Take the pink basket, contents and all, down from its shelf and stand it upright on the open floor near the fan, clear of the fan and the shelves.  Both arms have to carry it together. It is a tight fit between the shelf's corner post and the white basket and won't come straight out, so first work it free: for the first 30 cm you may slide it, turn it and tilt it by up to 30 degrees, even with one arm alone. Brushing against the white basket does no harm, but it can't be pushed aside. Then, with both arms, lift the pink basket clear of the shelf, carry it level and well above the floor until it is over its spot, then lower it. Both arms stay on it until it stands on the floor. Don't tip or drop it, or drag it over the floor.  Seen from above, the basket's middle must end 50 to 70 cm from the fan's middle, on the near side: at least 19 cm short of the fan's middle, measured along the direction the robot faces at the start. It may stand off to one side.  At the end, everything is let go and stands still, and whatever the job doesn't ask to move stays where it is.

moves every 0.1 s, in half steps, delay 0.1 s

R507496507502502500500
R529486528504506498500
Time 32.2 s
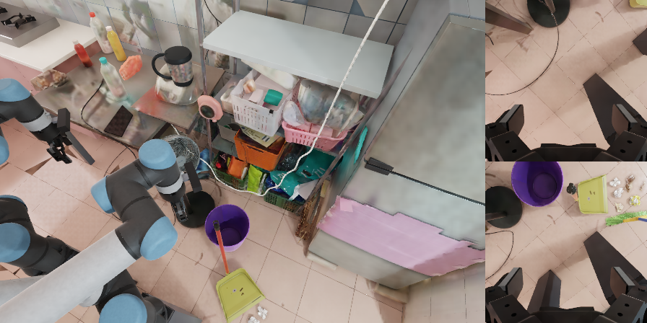C555 R449686335498600500539501408085 L339682388501600501537500407085

R563474559510514497500
R601464591514520497500
R633458619520526496500
R663456642524532494500
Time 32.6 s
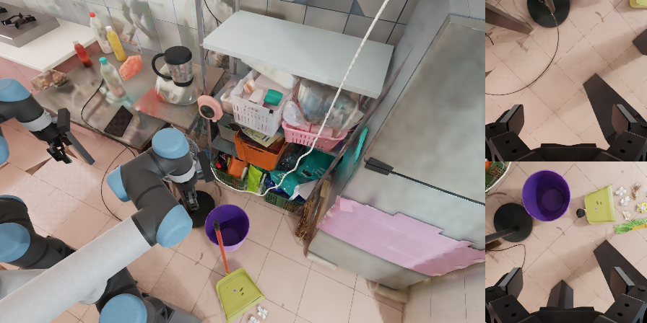C555 R465680350501600508529508405085 L339682388501600501537500407085

R691462658528536494500
R712472666530538495500
R728488668532538497500
R738504666534538497500
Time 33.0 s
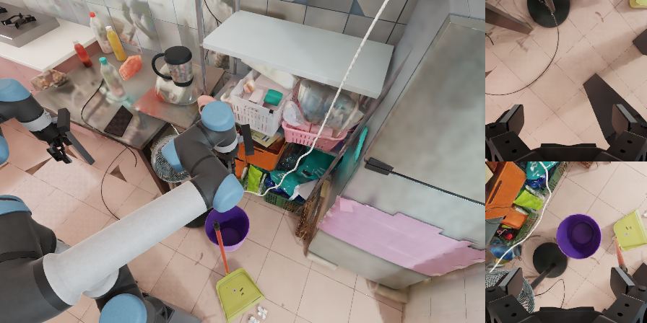C555 R501673379509596526508525404085 L339682388501600501537500407085

R743524657536538497500
R738540643534536499500
R726556626534532501500
R707568610532528501500
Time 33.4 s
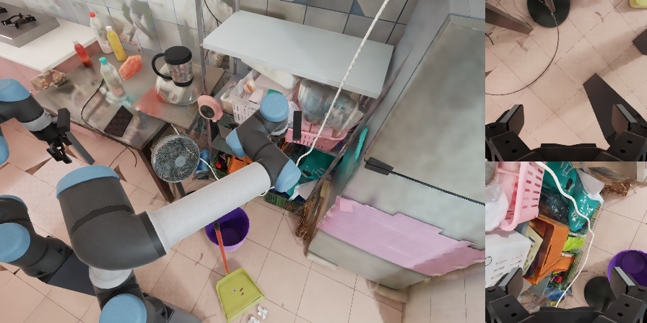C555 R544678406518588543488546412085 L339682388501600501537500407085

R683574590530526501500
R655574571524522502500
R625568551520518502500
R591558534514512503500
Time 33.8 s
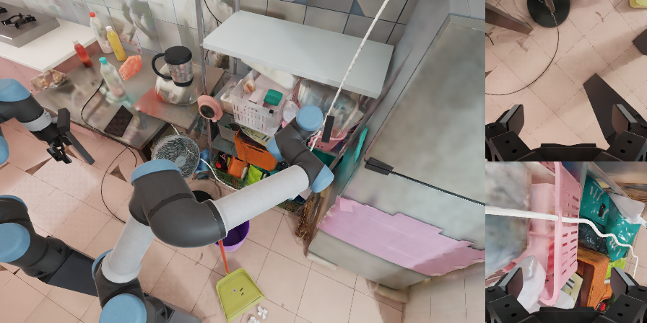C555 R573689420525580555476560424085 L339682388501600501537500407085

R556540519510508501500
R525524506
R508512499
R502510498
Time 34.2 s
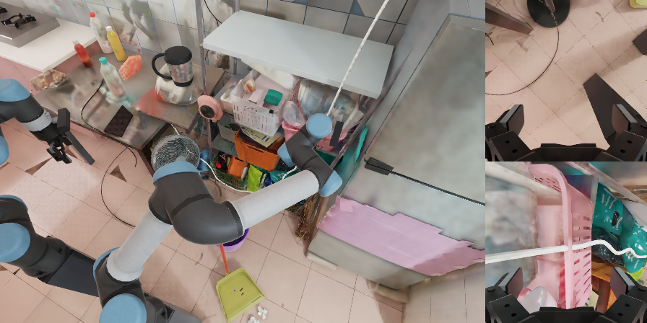C555 R580693423527577558474563427085 L339682388501600501537500407085

R502508498
R502510498
R502510498
R502510498
R502508498
R500506498
R500504498
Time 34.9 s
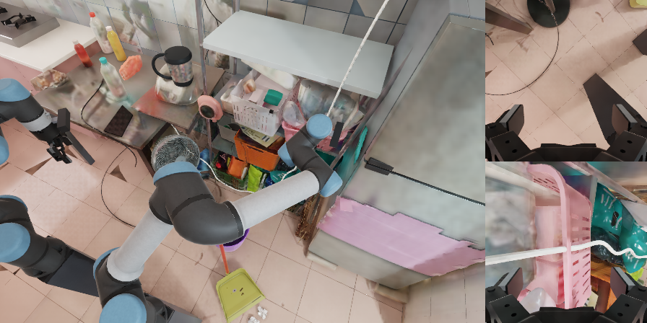C555 R580694423527577557473563427085 L339682388501600501537500407085

R500504498
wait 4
R503512506500500500460
R507520511500498500460
R512528517500496500460
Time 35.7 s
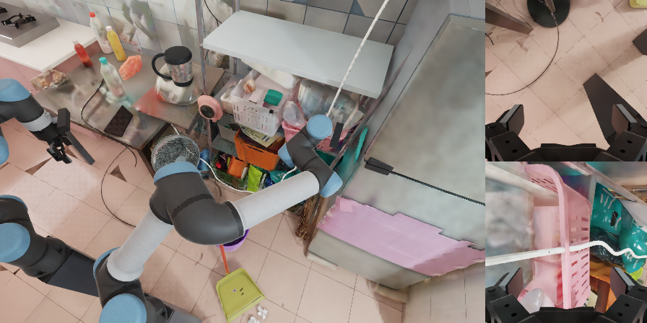C555 R581696423527577557473563427071 L339682388501600501537500407085

R510526519500496500472
R510528519500496500486
R508528519
R506520518500496500500
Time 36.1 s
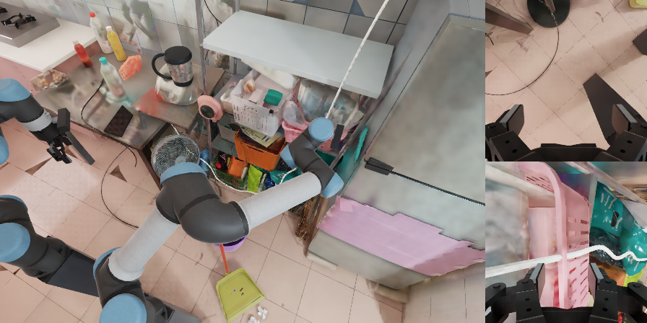C555 R583701426525578558475563427043 L339682388501600501537500407085

R504518518
R506520520
R506526524500498500500
R506524524
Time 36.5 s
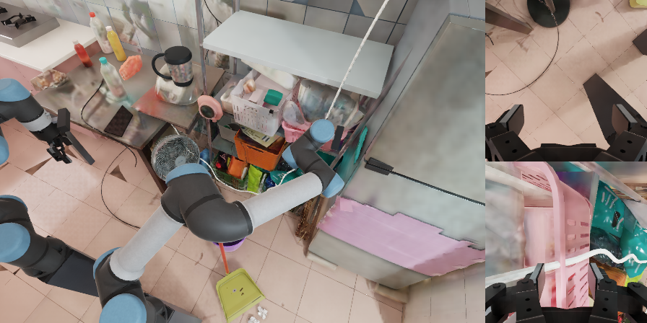C555 R584705428525578558475563426043 L339682388501600501537500407085

R504520522
R504518518500496500500
R501512514
R499510514
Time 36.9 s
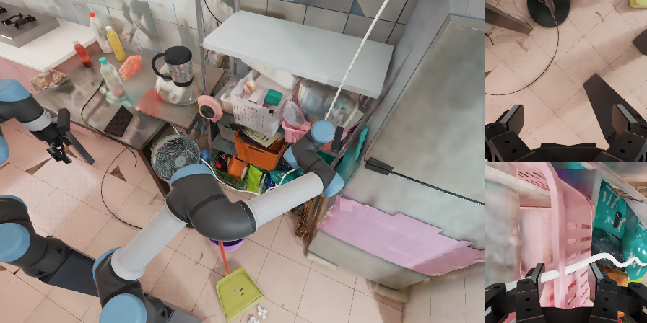C555 R586708431523578558476563426043 L339682388501600501537500407085

R501510514
R501514516
R501512514
R499510514
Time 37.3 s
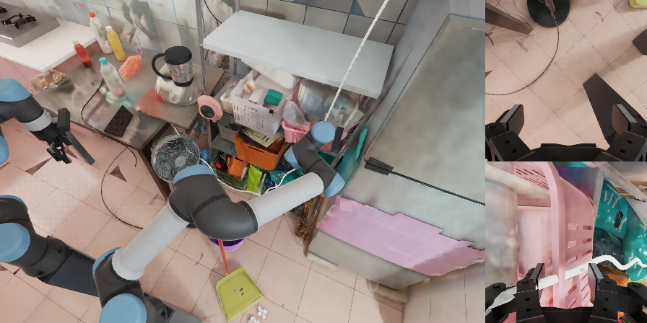C555 R586711432523578558476563426043 L339682388501600501537500407085

R499508514
R499508514
R499508512
R499508510
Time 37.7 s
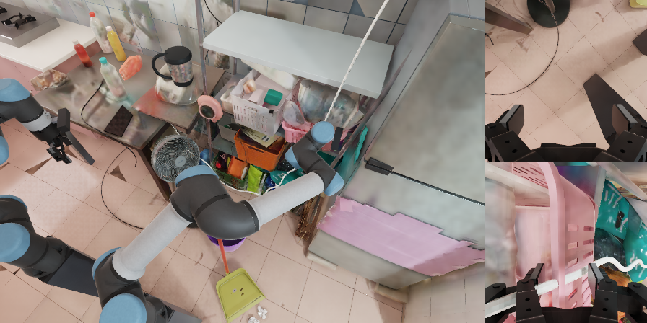C555 R587712434523578558476563426043 L339682388501600501537500407085

R497506510
R497504510
R497504510
R499506510
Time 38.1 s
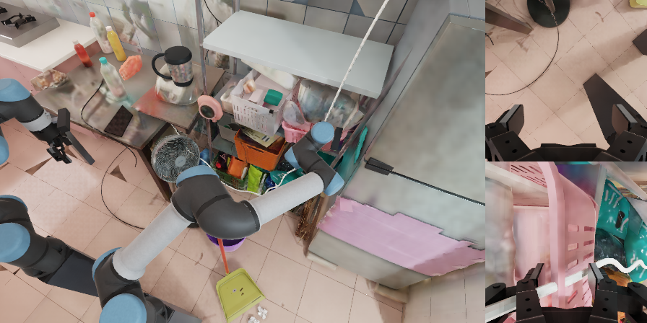C555 R587713434523578558476563426043 L339682388501600501537500407085

R499504510
R499504510
R497504508
R497504508
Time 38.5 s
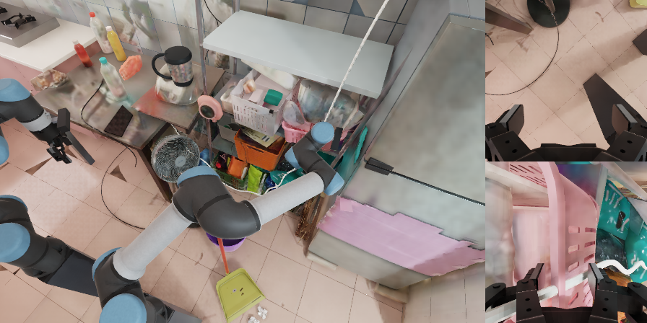C555 R587714435523578558476563426043 L339682388501600501537500407085

R497504508
R497504510
R497506510
R499504510
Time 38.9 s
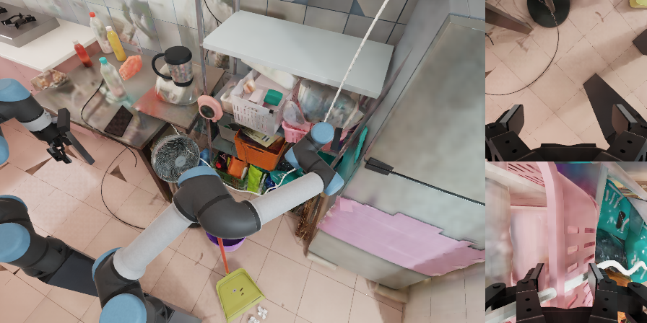C555 R588715436523578558476563426043 L339682388501600501537500407085

R499506508
R497502508
R497502506500500498460
R497500506500500498460
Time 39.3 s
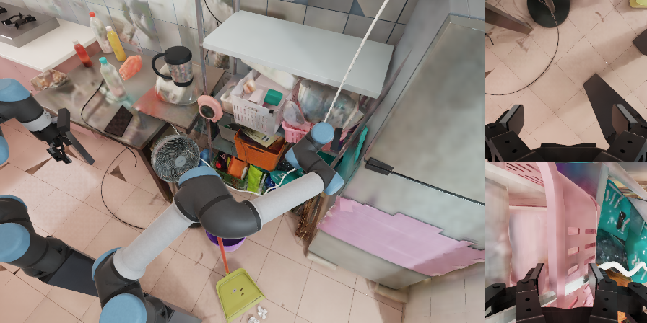C555 R588715436523578558476563426043 L339682388501600501537500407085

R497500506500500500460
R495498507500500500472
R495494507502500500482
R495488509502498498489
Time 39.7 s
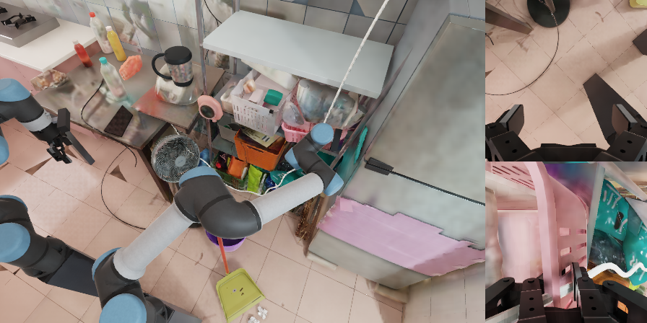C555 R588717436523578558476562426011 L339682388501600501537500407085

R497486508502498498489
R497486508502500498489
R497486508
R497486508
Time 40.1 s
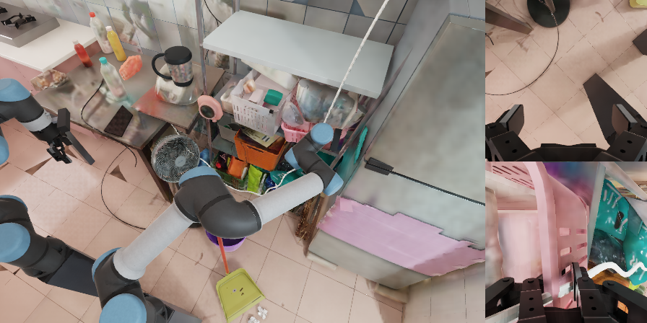C555 R588717436523578558476562426011 L339682388501600501537500407085

R497486508
R497486508
R497486508
R497486508
R497486508
R497486508
R497486508
R497486508
R497486508
R497486508
R500482502498498496490
R504476498493498493490
R508472495491500491490
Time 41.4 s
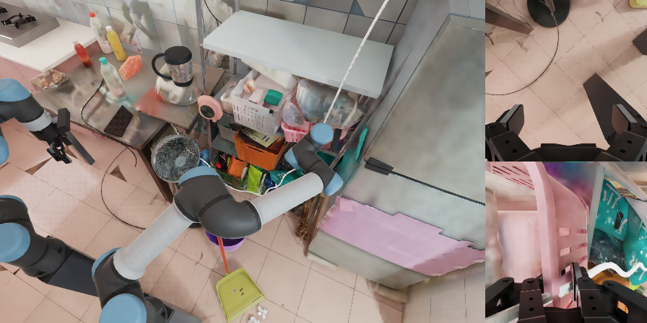C555 R588717435524579556477561424011 L339682388501600501537500407085

R510466495491500491490
R508466497495500492490
R508462497495498490490
R506458499495498488490
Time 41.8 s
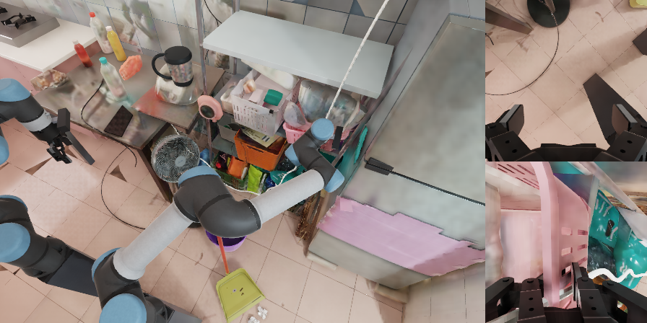C555 R589716433526582552478557421011 L339682388501600501537500407085

R508452499495498486490
R508448501495498486490
R508446501495498488490
R506444499495496486490
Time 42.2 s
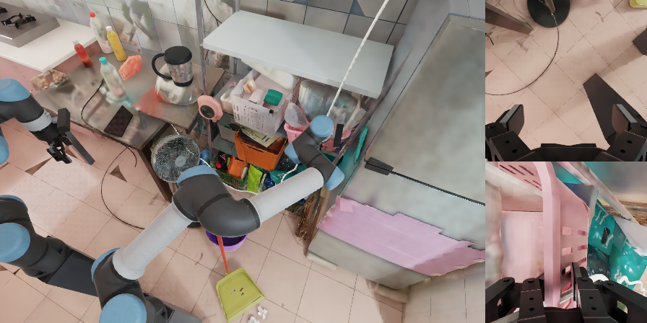C555 R591713432530583547482554418010 L339682388501600501537500407085

R504448498497496484490
R502450496496494482490
R504444496496494480490
R504442498498496482490
